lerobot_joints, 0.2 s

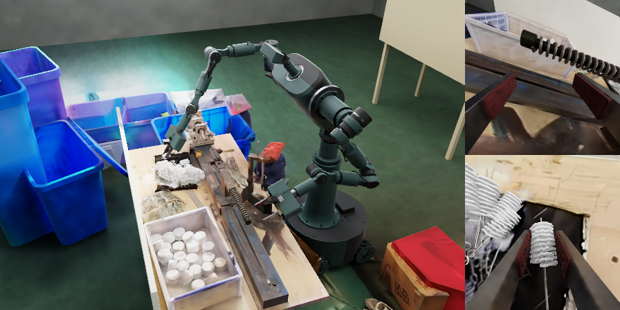R joints 38 87 98 59 25 -5 -36, 638 -272 44, 55 5 -83, 9 -100 0, 24. L joints -90 -97 110 -147 25 41 -25, 389 412 141, 93 -1 -37, 10 -95 29, 63. Camera 928 1533 1268, -29 -77 -56, -94 35 0
{"right_j1.pos": 37.8, "right_j2.pos": 87.5, "right_j3.pos": 98.0, "right_j4.pos": 59.1, "right_j5.pos": 25.2, "right_j6.pos": -4.9, "right_j7.pos": -36.3, "right_grip.pos": 28, "left_j1.pos": -89.9, "left_j2.pos": -96.7, "left_j3.pos": 110.0, "left_j4.pos": -147.1, "left_j5.pos": 25.1, "left_j6.pos": 40.8, "left_j7.pos": -25.1, "left_grip.pos": 74}

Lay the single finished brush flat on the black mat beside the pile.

{"right_j1.pos": 37.2, "right_j2.pos": 87.2, "right_j3.pos": 98.7, "right_j4.pos": 59.1, "right_j5.pos": 24.6, "right_j6.pos": -6.0, "right_j7.pos": -36.3, "right_grip.pos": 16, "left_j1.pos": -89.9, "left_j2.pos": -96.7, "left_j3.pos": 110.0, "left_j4.pos": -147.1, "left_j5.pos": 25.1, "left_j6.pos": 40.8, "left_j7.pos": -25.1, "left_grip.pos": 73}
